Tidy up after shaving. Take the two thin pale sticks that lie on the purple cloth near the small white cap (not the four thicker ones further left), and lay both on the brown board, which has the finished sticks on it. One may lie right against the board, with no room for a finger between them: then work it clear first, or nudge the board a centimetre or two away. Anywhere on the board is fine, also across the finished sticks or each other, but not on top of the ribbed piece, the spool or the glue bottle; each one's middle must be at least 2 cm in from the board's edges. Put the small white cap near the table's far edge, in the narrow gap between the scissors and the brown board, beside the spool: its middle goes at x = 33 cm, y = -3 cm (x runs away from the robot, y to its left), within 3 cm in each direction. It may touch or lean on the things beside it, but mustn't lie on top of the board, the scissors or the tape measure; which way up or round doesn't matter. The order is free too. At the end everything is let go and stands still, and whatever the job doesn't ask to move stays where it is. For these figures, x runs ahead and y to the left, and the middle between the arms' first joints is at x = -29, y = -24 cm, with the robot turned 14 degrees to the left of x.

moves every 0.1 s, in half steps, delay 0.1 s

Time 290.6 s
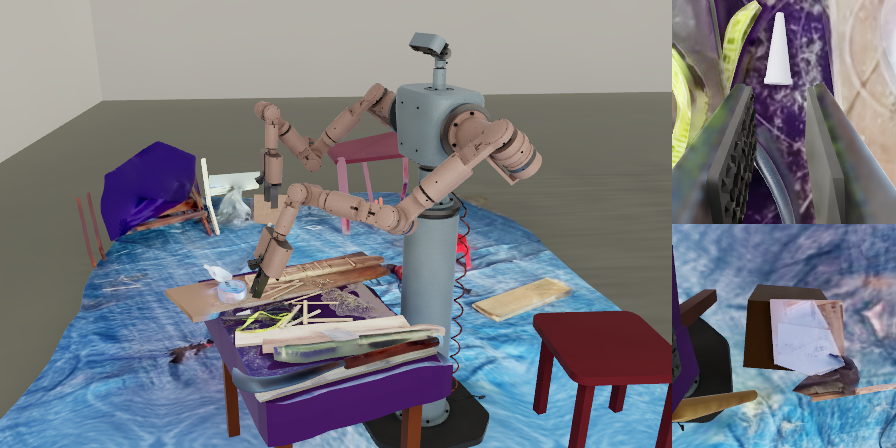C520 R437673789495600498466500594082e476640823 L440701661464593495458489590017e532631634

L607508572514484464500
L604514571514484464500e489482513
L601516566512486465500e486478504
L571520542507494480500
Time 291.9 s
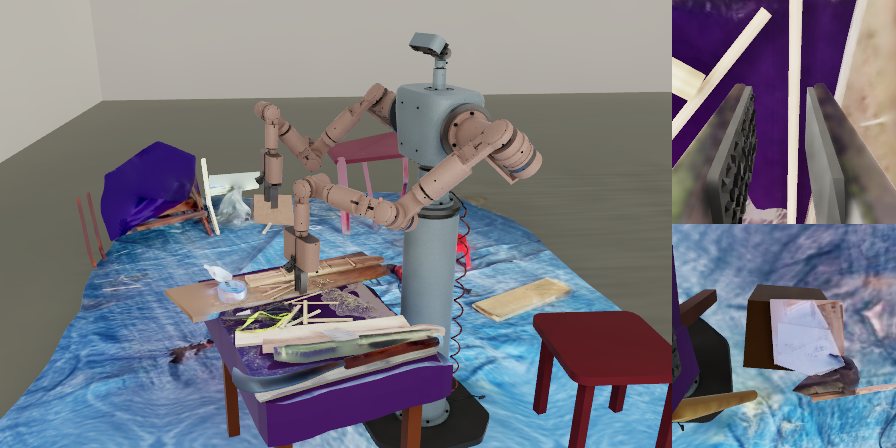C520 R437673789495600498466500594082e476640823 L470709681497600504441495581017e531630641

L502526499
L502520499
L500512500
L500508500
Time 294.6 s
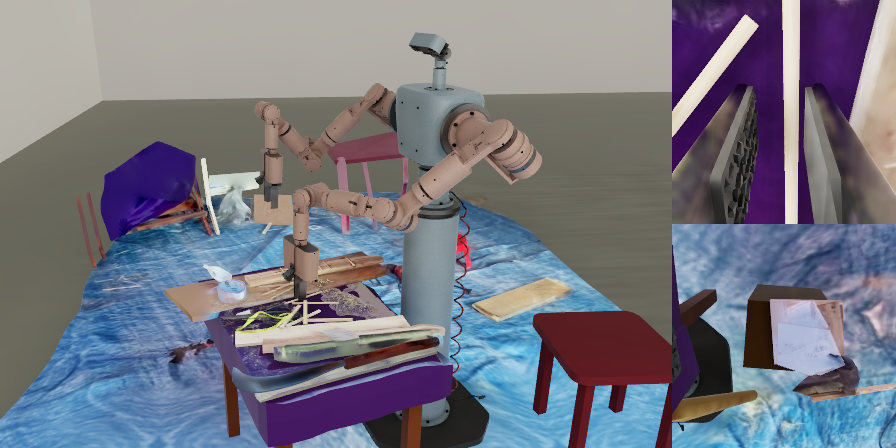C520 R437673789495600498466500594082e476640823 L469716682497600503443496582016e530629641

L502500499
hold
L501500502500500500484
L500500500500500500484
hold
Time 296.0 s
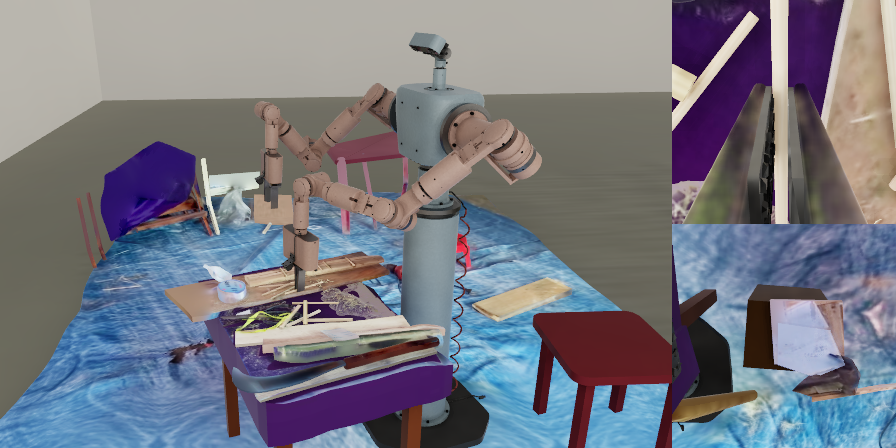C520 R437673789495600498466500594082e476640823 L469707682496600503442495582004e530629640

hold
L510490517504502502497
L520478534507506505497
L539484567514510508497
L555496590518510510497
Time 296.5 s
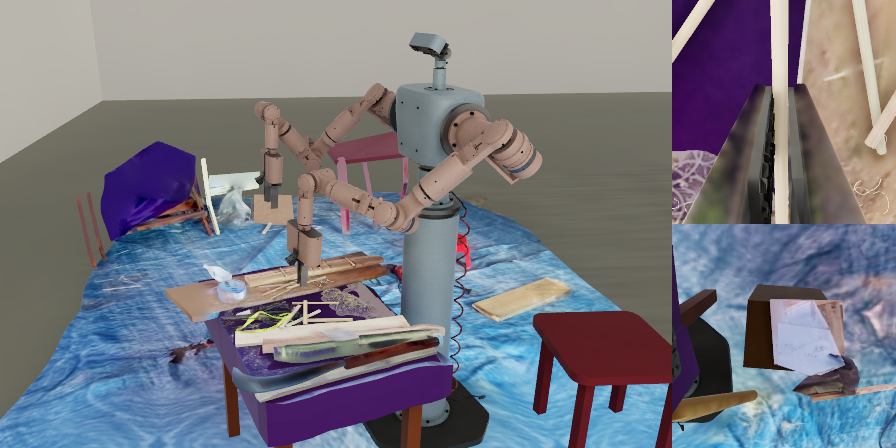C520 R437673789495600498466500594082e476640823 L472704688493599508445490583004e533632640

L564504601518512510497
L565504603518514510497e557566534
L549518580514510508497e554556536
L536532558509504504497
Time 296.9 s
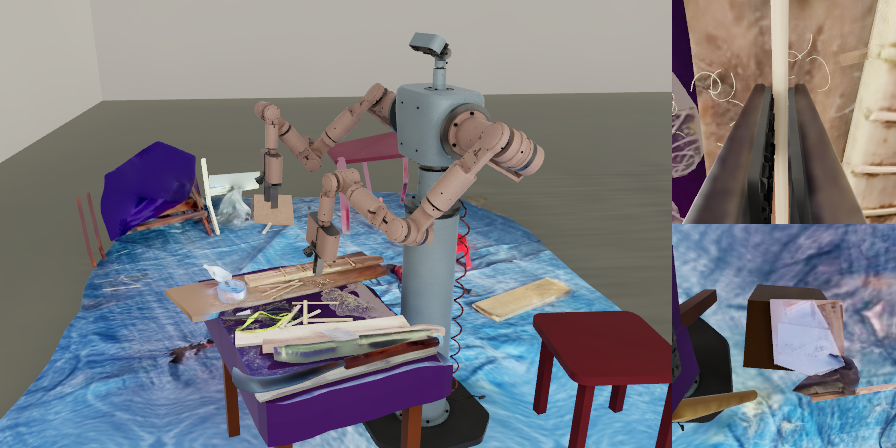C520 R437673789495600498466500594082e476640823 L484705708487597521453476585004e541643643

L519532528
L508524509
L503510501500500500514
L502500499500500500511e513508513
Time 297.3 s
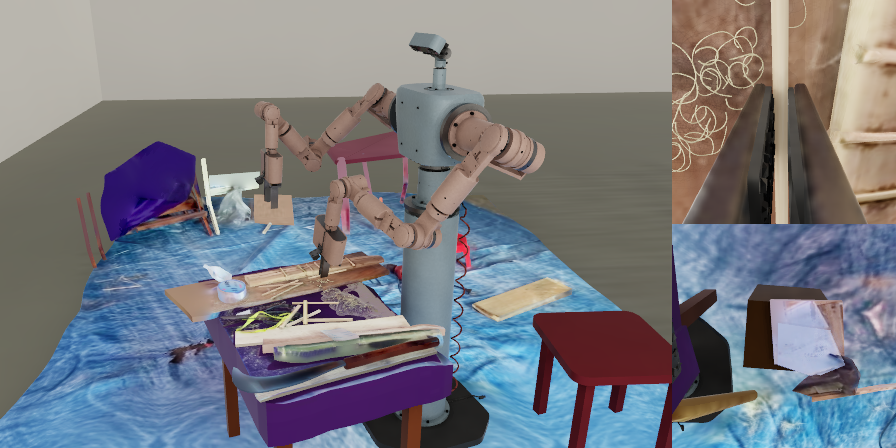C520 R437673789495600498466500594082e476640823 L487710713486596524455472585007e546648646

Le510508513
hold
hold
hold
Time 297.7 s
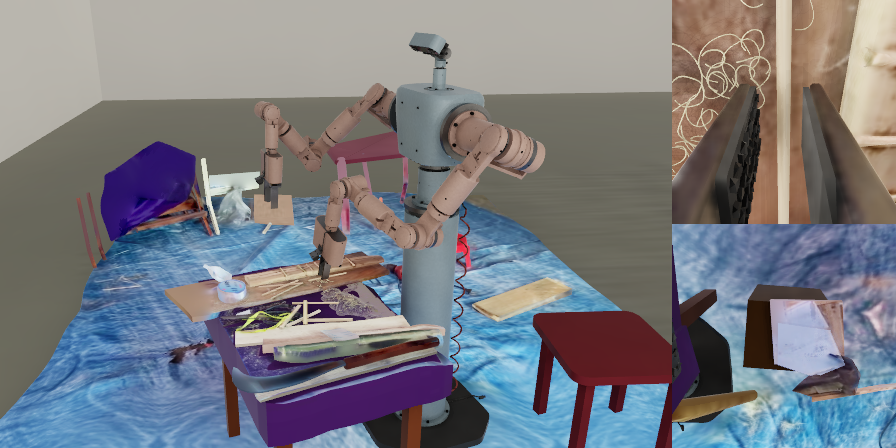C520 R437673789495600498466500594082e476640823 L487710713486596523455473585015e547649647

L503478489499504498500
L505456476497508499500
L502464441487524498500
L501482407479542496500
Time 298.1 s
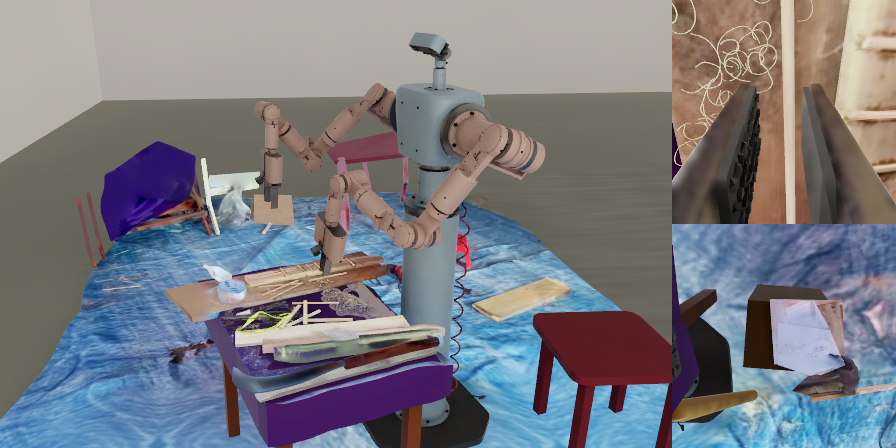C520 R437673789495600498466500594082e476640823 L489705710488597522460475588015e545647645

L496492391476546495500
L497498388475546496500e477476460
L497502388476544495500e487484466
L497506393478542494500
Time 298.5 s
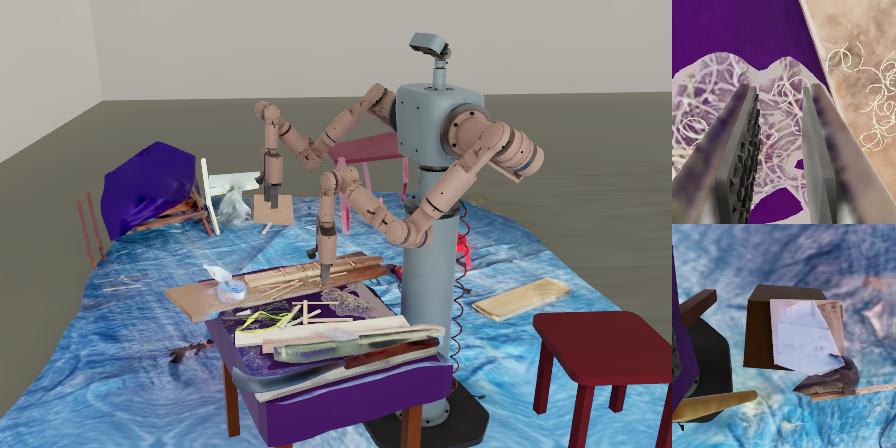C520 R437673789495600498466500594082e476640823 L489703688497600508494492599015e539642636

L498516418485526497500
L499524443493510500500
L499522470e517520497
L501518490e517520513
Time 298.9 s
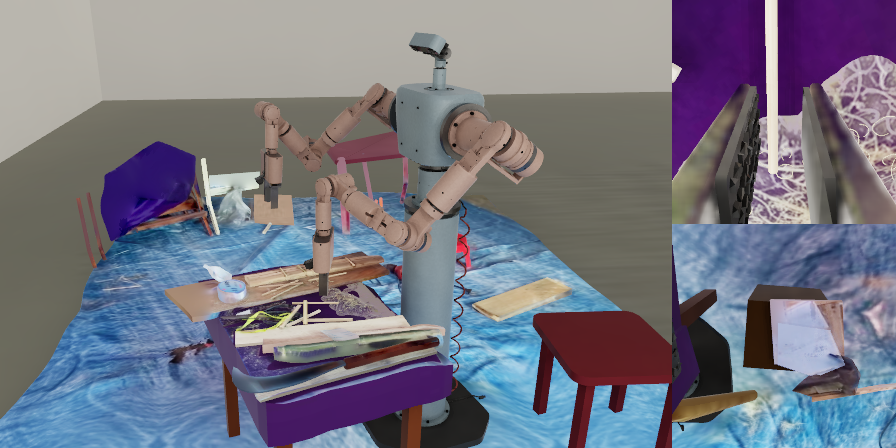C520 R437673789495600498466500594082e476640823 L488707673499600499510501599015e539641630

L502510503
hold
hold
hold
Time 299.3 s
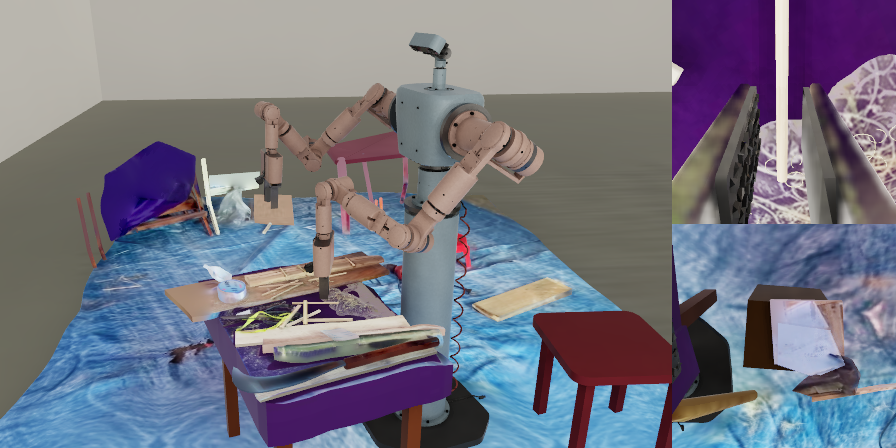C520 R437673789495600498466500594082e476640823 L488708672500600499510501600015e541643631

L500512500
L500522500500502500500
L500526500
L500526500
L502520499e514516515
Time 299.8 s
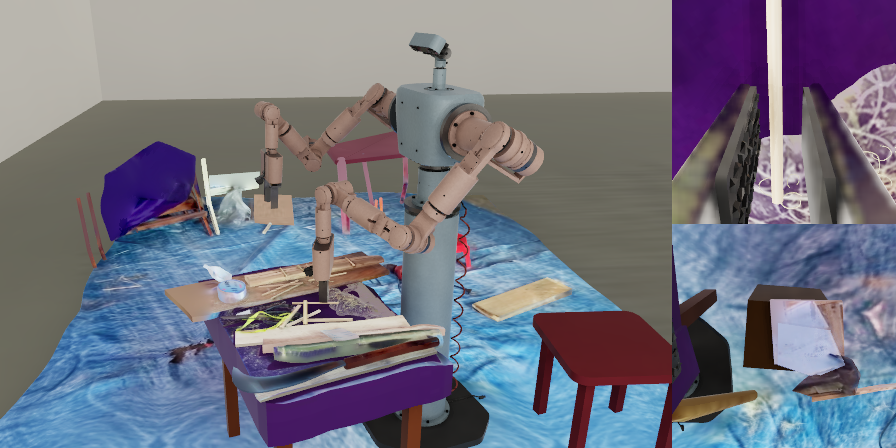C520 R437673789495600498466500594082e476640823 L488712673499600500511500599015e541644631

L502514499e514514515
L502508503
L501504502
L500502500500500500486
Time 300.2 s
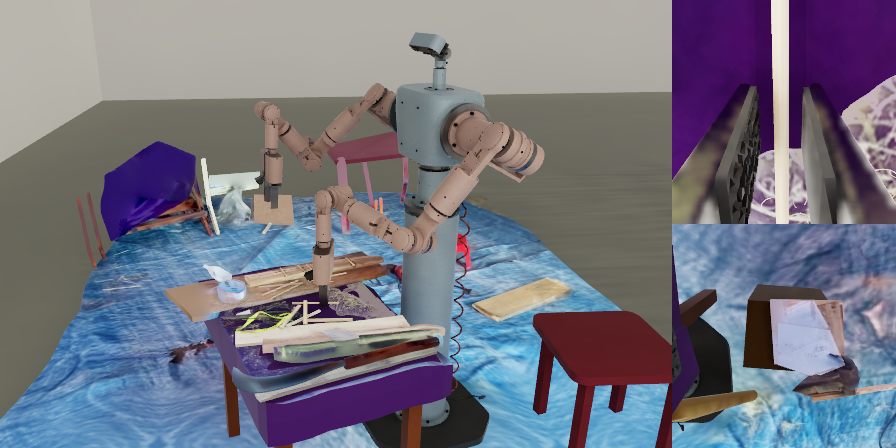C520 R437673789495600498466500594082e476640823 L488715672500600499511501599015e543646633

L500502500500500500486
hold
hold
hold
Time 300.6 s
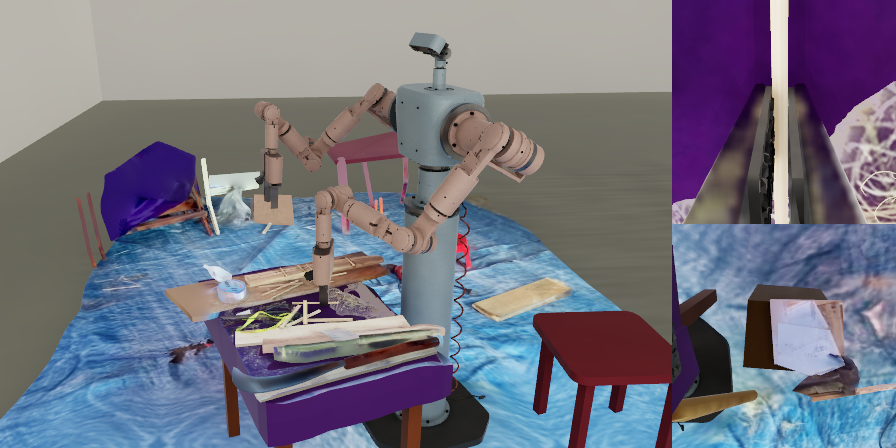C520 R437673789495600498466500594082e476640823 L488715672499600499511501599004e543646633

L501498502
L500496504
L500496512
L499496519
L498488517
L500482512
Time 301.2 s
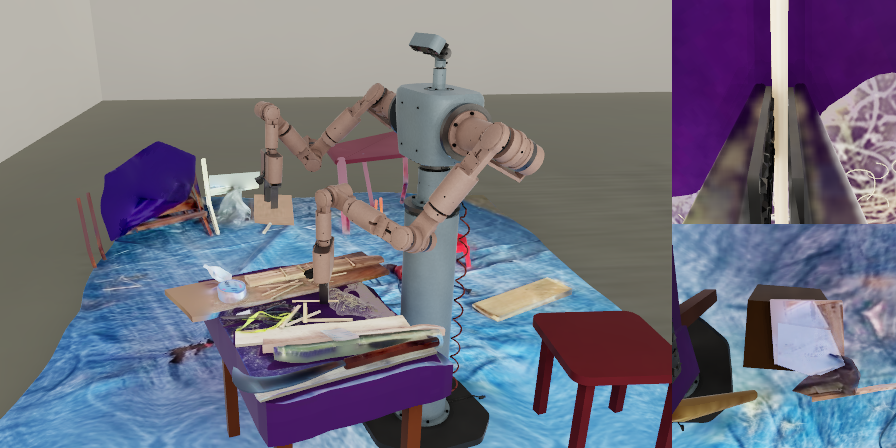C520 R437673789495600498466500594082e476640823 L488714675500600500511500599004e543645635

L500466507
L499452505
L498466504e494494510
L498488501
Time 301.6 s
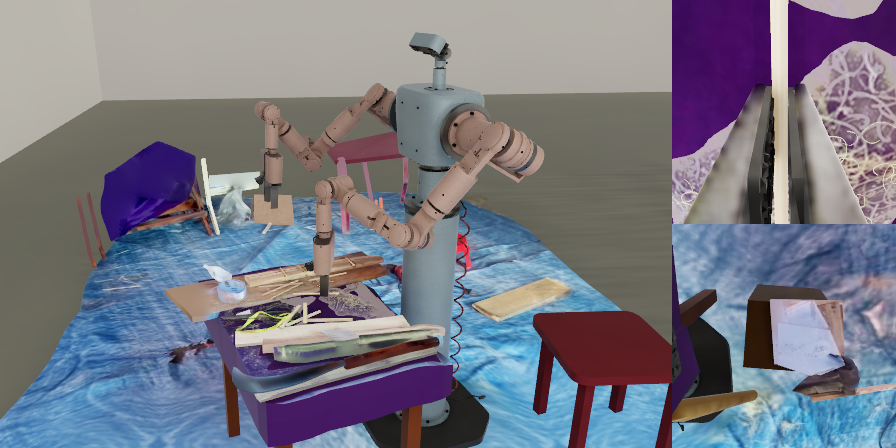C520 R437673789495600498466500594082e476640823 L488708676500600499511501599004e541644636

hold
hold
hold
L502490515503492501497
L506482529508484502497
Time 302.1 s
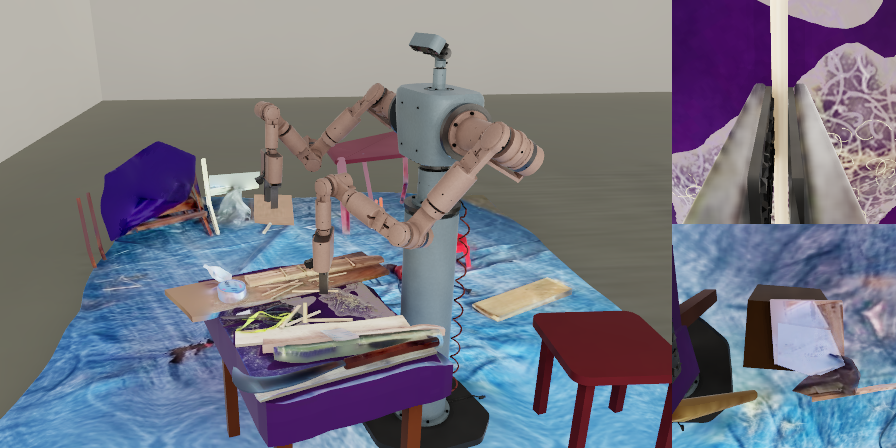C520 R437673789495600498466500594082e476640823 L488706677499600499510501600004e541644637

L514486559515472503497
L522494580518462503497
L526500596521458504497
L526502600524458505497e542534536
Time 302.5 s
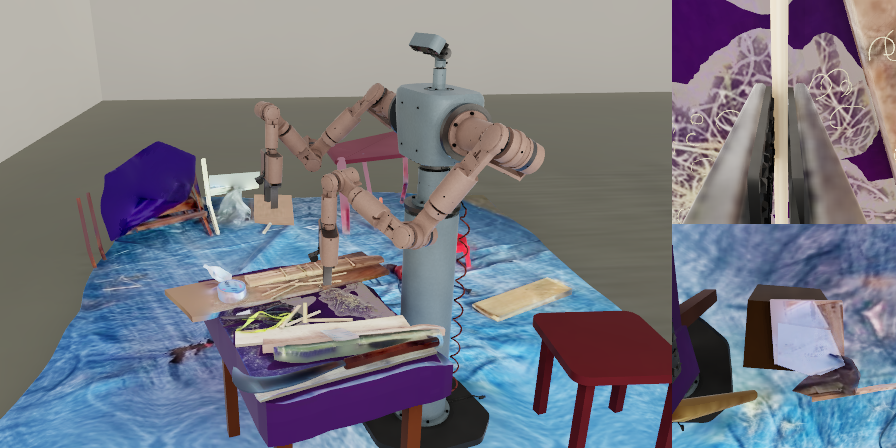C520 R437673789495600498466500594082e476640823 L491704689496599509486490599004e546648643

L526504600524460505497e541530530
L526506596521460504497
L521520571514474504497
L514534547508488502497
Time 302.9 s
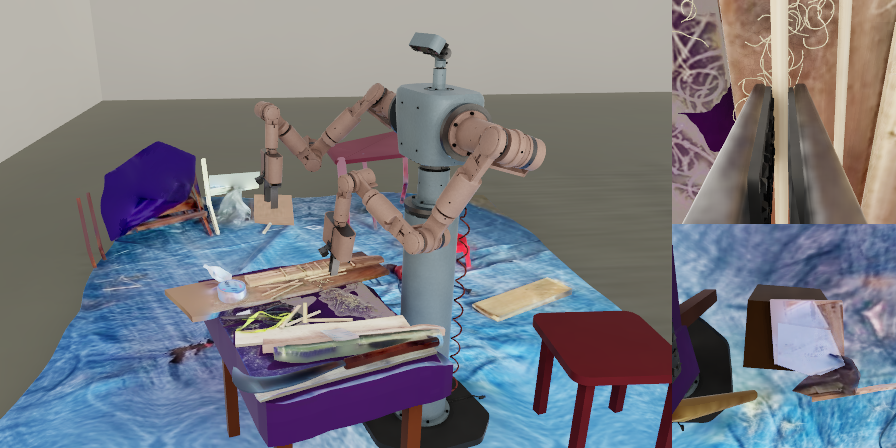C520 R437673789495600498466500594082e476640823 L496705709487597522459475587004e554654649

L509530523503494501497
L504524507
L500510500500500500514
L500500500500500500511
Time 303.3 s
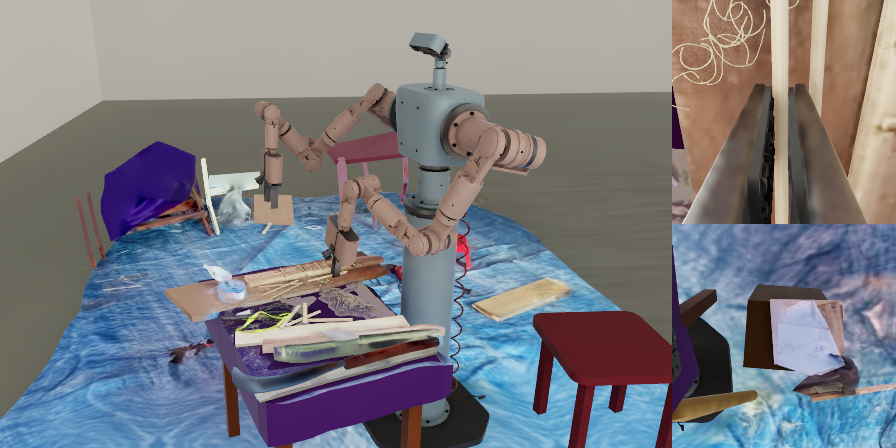C520 R437673789495600498466500594082e476640823 L497710714486596524455472585007e557656651

hold
hold
hold
hold
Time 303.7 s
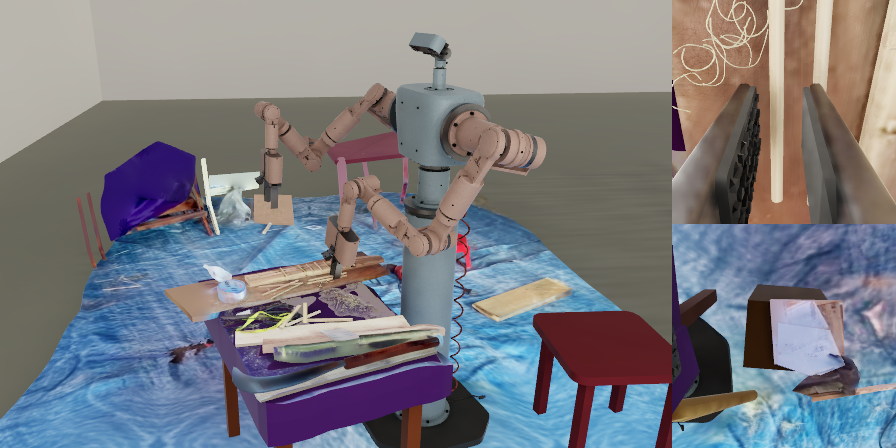C520 R437673789495600498466500594082e476640823 L497710714486596524455472585015e557656651

L503480494
L506458487
L511436475496504498507
L516424465493508495507
L518418452484514493516
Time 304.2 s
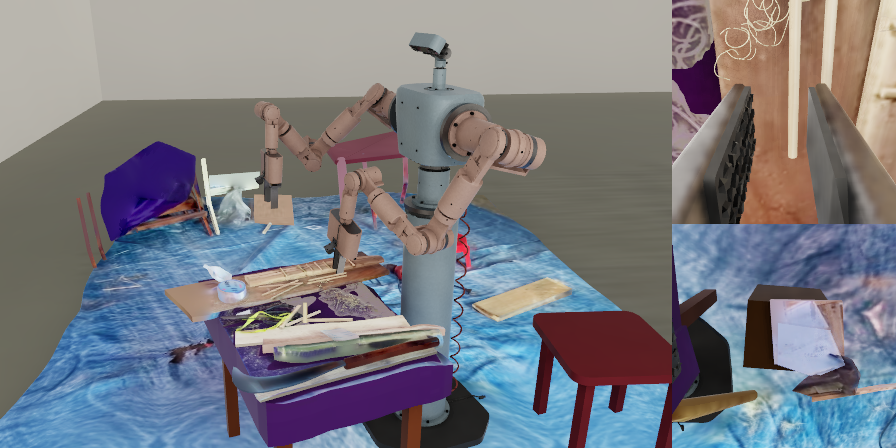C520 R437673789495600498466500594082e476640823 L500701709488597522456475586020e554654650

L519420442480518493513
L512436453484514496510
L509456467489508497506
L504478484495506499500
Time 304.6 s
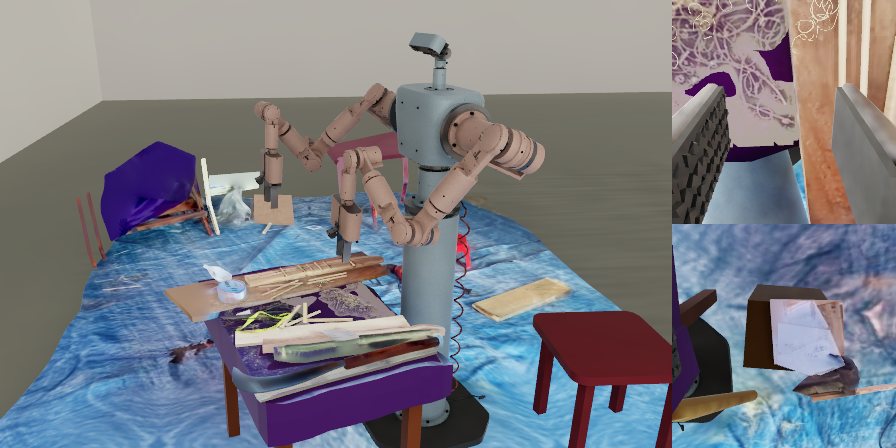C520 R437673789495600498466500594082e476640823 L503687700495599512464487592038e544646647

L500494496
hold
hold
hold
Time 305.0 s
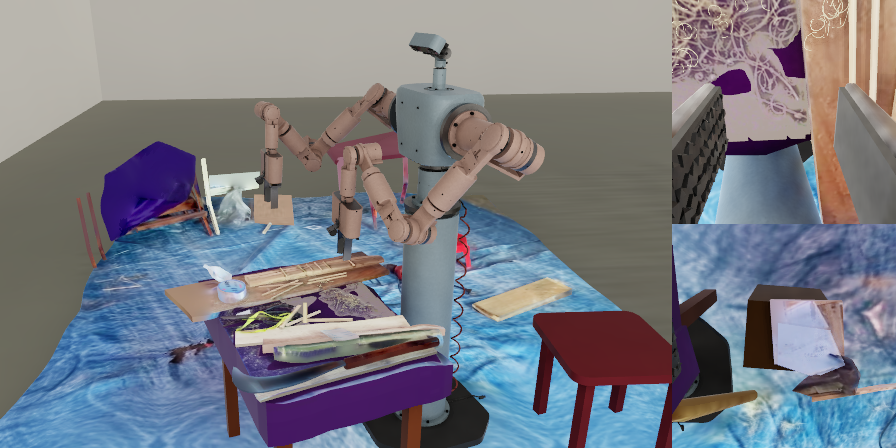C520 R437673789495600498466500594082e476640823 L504686698495599510465489593039e542644646

hold
hold
hold
hold
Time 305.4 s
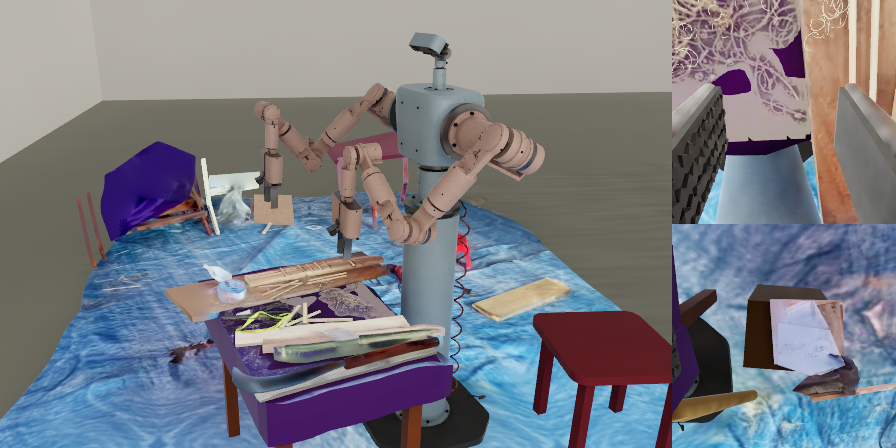C520 R437673789495600498466500594082e476640823 L504686698495599510465489593039e542644646

hold
hold
hold
hold
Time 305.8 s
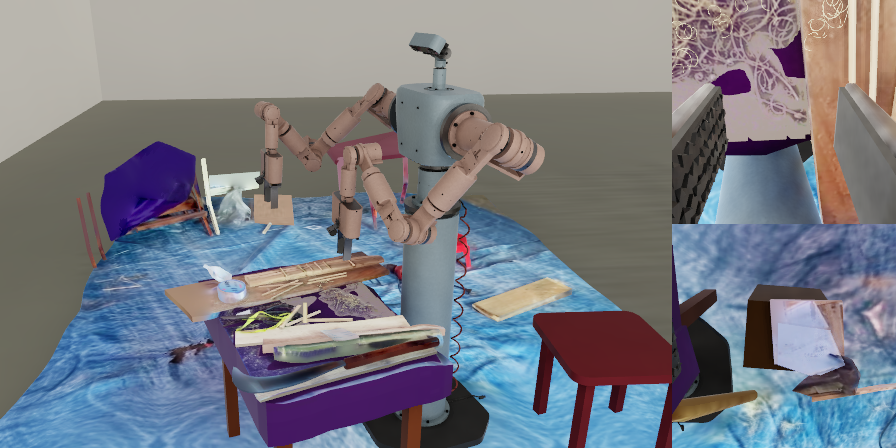C520 R437673789495600498466500594082e476640823 L504686698495599510465489593039e542644646

hold
hold
hold
hold
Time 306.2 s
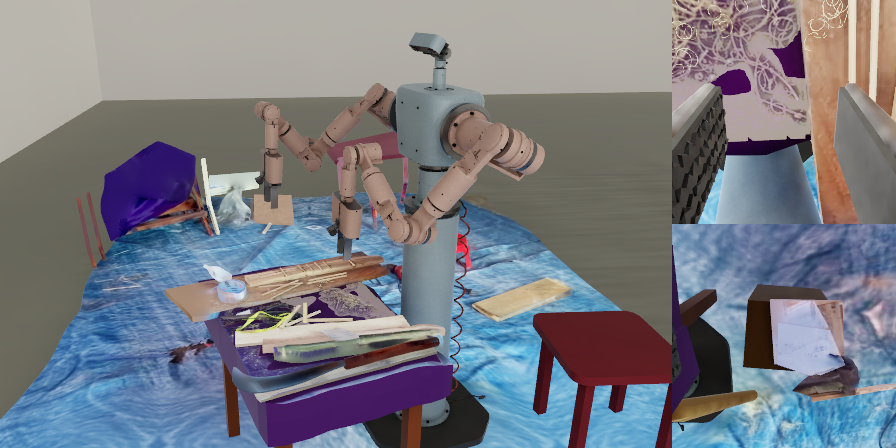C520 R437673789495600498466500594082e476640823 L504686698495599510465489593039e542644646

done
